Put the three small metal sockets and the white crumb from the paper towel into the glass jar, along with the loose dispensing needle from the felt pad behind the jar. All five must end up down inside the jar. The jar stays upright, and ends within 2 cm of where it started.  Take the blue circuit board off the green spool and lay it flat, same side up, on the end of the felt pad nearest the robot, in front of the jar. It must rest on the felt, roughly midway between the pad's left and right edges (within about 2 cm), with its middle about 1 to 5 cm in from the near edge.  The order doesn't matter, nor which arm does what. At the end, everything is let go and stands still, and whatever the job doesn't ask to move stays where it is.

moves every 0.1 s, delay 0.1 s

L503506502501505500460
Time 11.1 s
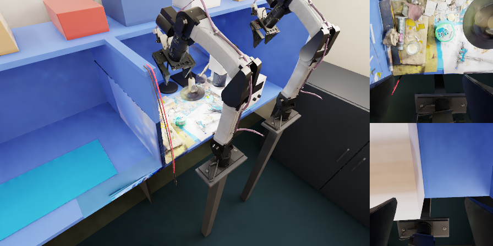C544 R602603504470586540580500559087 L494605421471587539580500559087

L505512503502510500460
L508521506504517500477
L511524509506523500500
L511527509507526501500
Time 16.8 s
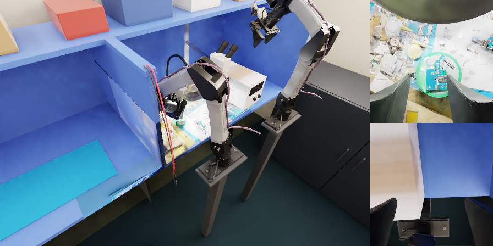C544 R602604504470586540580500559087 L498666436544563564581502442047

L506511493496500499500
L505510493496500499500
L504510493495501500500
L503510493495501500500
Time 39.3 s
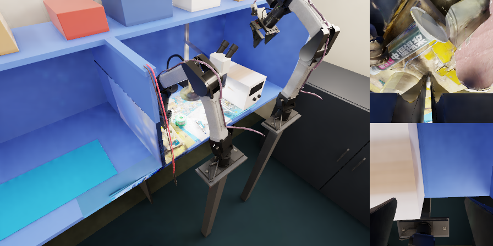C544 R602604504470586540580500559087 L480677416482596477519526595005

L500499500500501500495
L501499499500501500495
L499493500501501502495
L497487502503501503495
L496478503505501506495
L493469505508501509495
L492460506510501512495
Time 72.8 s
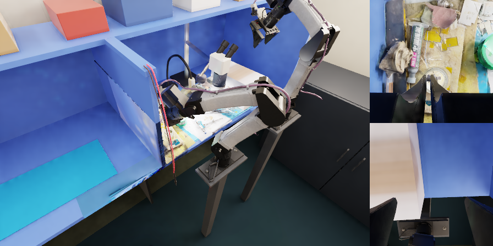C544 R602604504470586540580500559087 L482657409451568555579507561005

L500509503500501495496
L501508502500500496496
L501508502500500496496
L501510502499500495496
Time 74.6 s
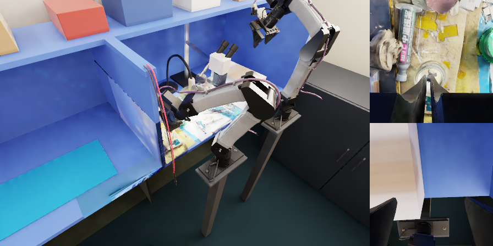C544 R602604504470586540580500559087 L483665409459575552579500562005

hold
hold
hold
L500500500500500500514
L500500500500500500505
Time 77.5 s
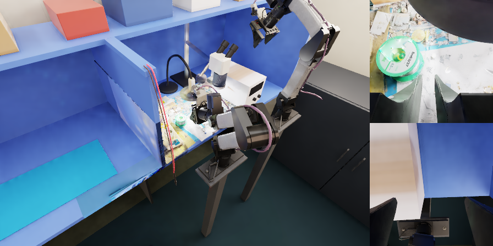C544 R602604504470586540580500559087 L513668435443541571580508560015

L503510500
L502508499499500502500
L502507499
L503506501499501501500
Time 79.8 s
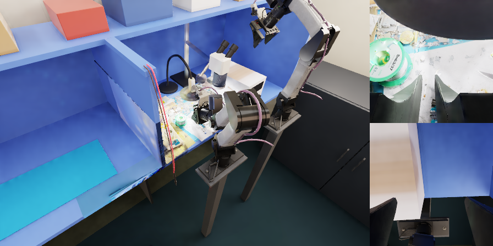C544 R602604504470586540580500559087 L514671438444538573581509558015

L494507500499497500500
L493506500500497500500
L492506500500496500500
L491506499499496500500
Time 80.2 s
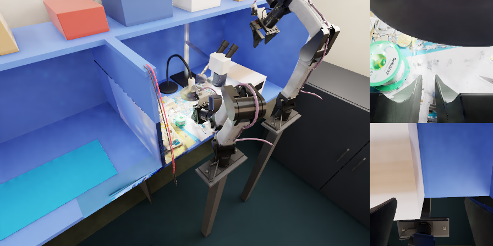C544 R602604504470586540580500559087 L514672440443537574581508558015

L491506498499496500500
L490503499500496500500
L491503499501496500500
L491503500501496500500
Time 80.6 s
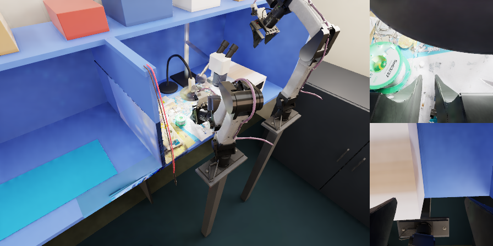C544 R602604504470586540580500559087 L512672440442536573580507560015

L491504500501496500500
L490505500501496500500
L490504499501496500500
L491505498500496500500
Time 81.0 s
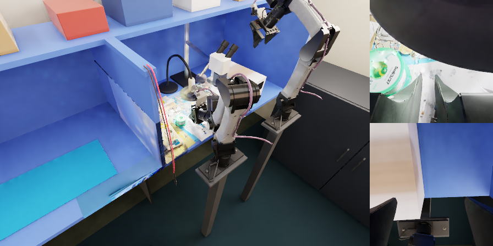C544 R602604504470586540580500559087 L511672442440533573578506562015

L492504499500497500500
L492504499500497500500
L492504500501497500500
L492503500501497500500
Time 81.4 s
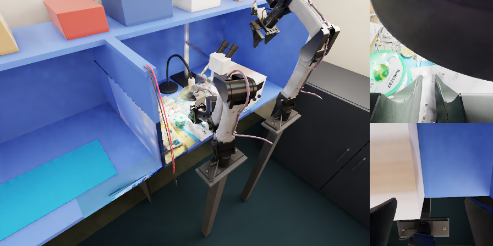C544 R602604504470586540580500559087 L510672443439530573578504563015

L493505499
L494503499500497500500
L494502500501497500500
L493503501502497500500
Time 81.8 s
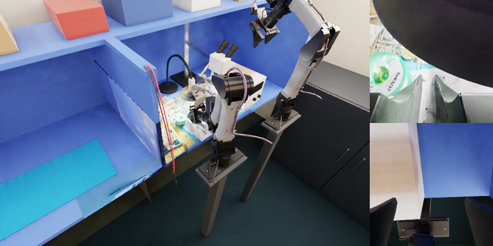C544 R602604504470586540580500559087 L509672443438529573577504563015

L494506499500497500500
L494510497498497500500
L494508497498497500500
L494506496498497499500
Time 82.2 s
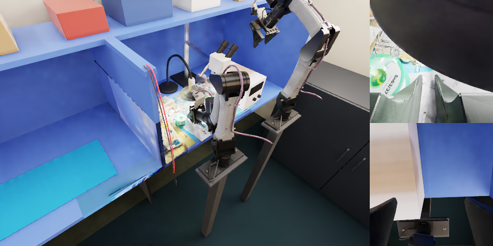C544 R602604504470586540580500559087 L508673444438527574577503564015

L495506496497498499500
L495505496497498499500
L495505496498498499500
L495505497
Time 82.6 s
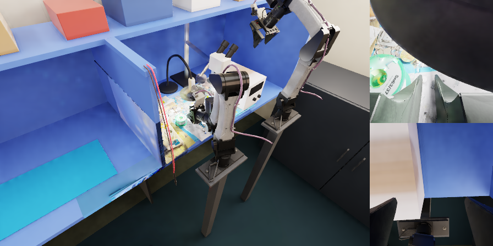C544 R602604504470586540580500559087 L508673443437528573576504564015

L497503499
hold
hold
hold
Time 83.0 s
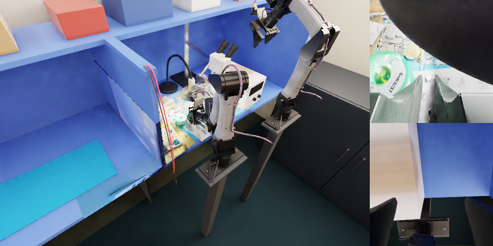C544 R602604504470586540580500559087 L507674443437529572576504565015

hold
L499500502501500500500
L499499502
L499499502
L499499502501500500484
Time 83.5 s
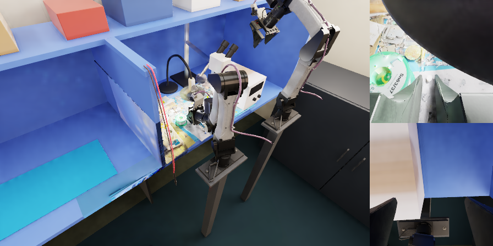C544 R602604504470586540580500559087 L507674443436529572576504565015

L499499502501499500484
L500499502501500500493
L500499502501500500494
L500499501501500501494
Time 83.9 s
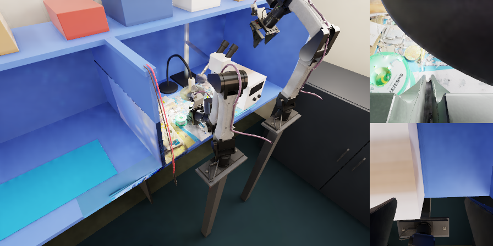C544 R602604504470586540580500559087 L507674443437528572576504565006

L500497502
L499494502502500501494
L499494502
L500494502
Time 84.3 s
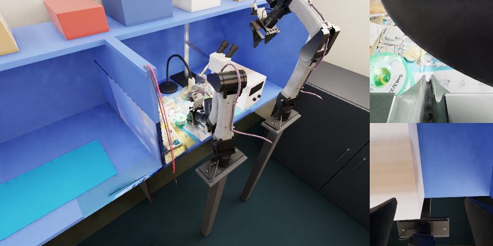C544 R602604504470586540580500559087 L507674443437528572576503565006

L500494502
L500494502
L499494502
L499494502
L500494502
L500495502
L500497501
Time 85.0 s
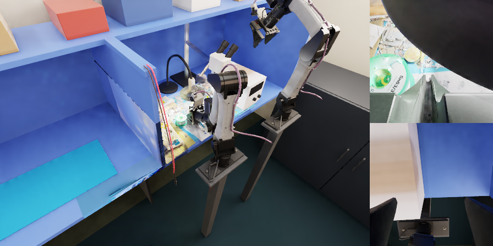C544 R602604504470586540580500559087 L507673443437527572576503565006

hold
hold
L504497497497501499494
L508496493494502499494
L507491495497502499494
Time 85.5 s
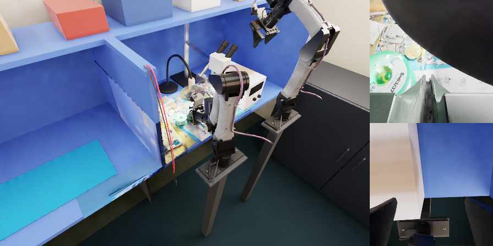C544 R602604504470586540580500559087 L508674441437532571576505565006

L507493498499502500494
L507498498498502500494
L507501498497502499494
L507500497497502499494
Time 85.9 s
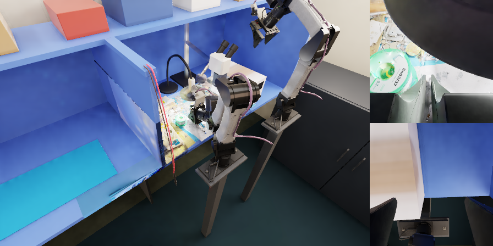C544 R602604504470586540580500559087 L509672440439534571577507563006

L507498497498502499494
L507496498499502500494
L507497498499502500494
L507498497498502500494
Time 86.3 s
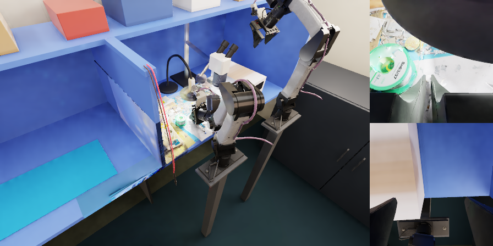C544 R602604504470586540580500559087 L511671439440536572578508562006

L507498497498502500494
L506495497500502500494
L506495497
L506492498501503500494
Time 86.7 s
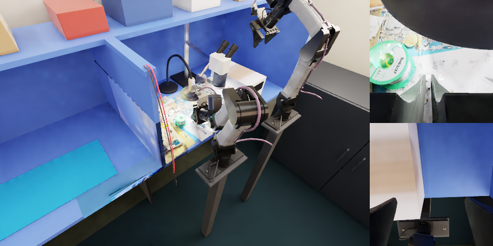C544 R602604504470586540580500559087 L513669438441536573580508560006

L505491499501504500494
L504482500503506500494
L504476500503508500494
L497469495502507499494
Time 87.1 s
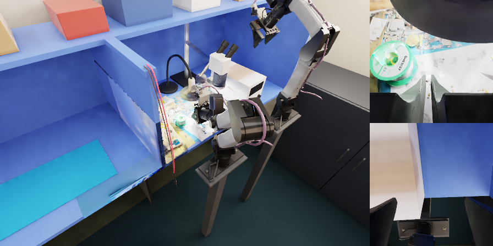C544 R602604504470586540580500559087 L514666435443536574581508558006

L490465491500505499494
L481471488496503497494
L475477488494503496494
L477487490492504495494
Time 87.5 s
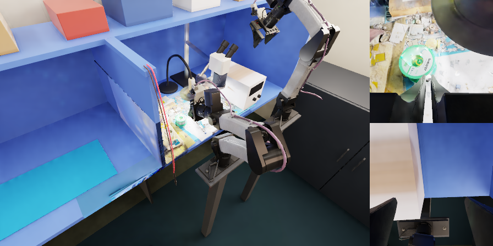C544 R602604504470586540580500559087 L506657428441541569578508562006

L478489491493506495494
L476491490493506495494
L475490490493506495494
L475489488494507496494
